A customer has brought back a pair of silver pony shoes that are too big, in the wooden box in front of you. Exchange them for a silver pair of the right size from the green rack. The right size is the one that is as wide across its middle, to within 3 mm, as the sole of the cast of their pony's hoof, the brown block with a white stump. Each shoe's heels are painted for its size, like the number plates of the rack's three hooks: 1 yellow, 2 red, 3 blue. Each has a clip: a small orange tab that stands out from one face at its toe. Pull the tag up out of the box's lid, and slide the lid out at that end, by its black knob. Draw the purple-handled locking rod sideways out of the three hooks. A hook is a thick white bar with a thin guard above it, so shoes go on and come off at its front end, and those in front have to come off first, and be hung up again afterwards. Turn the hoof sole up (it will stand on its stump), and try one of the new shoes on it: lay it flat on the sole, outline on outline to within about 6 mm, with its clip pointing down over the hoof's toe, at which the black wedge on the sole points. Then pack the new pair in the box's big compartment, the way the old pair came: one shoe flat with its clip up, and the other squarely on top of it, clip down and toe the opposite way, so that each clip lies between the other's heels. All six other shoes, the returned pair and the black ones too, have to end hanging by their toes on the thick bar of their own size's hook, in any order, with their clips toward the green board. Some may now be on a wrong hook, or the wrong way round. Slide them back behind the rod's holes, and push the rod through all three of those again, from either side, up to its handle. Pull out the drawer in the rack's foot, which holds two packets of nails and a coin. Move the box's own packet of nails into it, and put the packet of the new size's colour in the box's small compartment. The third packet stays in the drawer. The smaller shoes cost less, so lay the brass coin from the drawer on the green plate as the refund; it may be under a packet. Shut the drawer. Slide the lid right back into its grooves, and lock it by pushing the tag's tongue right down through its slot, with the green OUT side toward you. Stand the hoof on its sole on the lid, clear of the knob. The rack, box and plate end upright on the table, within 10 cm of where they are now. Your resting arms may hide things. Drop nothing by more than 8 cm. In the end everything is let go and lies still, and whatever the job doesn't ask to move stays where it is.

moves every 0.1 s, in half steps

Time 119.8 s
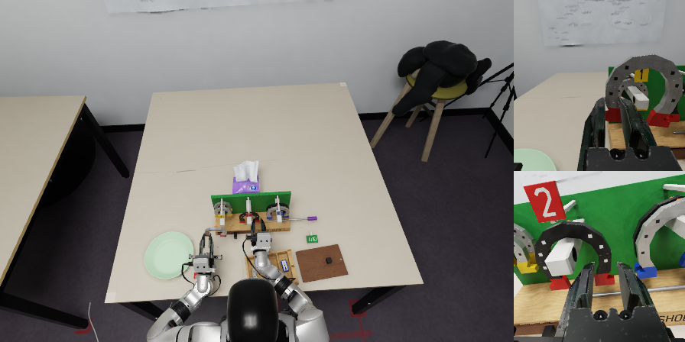C556 R490762374495502600599515504023e527762297 L447748354503475597600505498014e417750276

R499496432499492501500 L555480462538528563490
R496490432500486503500 L556484460538528566490
R491492442491466514507 L556488460538530566490
R487496452482448525507 L555492459538530566490
R484498457477434533500 L555494459538528566490
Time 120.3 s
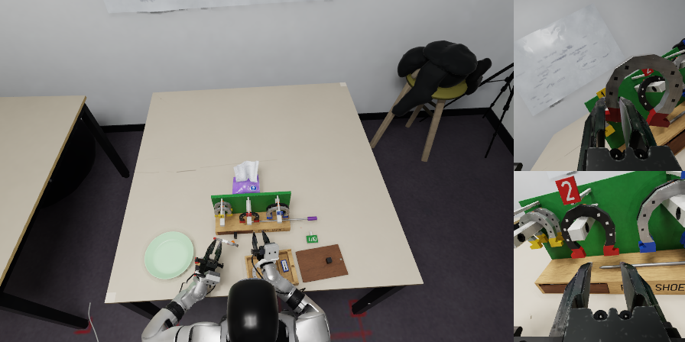C556 R490762361472508596594524525029e538764288 L459744346541460582583554486014e415746276

R487498457474430536500 L553494460541528566490
R490496454472430538500 L550492460541528566490
R493494455469430537500 L548494460540528565490
R495492452469430537500 L548494460541526563490e491476503
R498494452468430536500 L548494460542526562490e493476504
